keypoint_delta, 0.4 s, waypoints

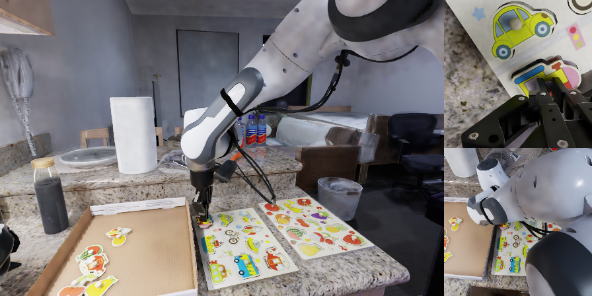R -59 387 624, 2 100 -3, -25 -2 -97, 12. Camera 413, 0 25 97, 100 0 0

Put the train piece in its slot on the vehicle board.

R504501498498499492504501515
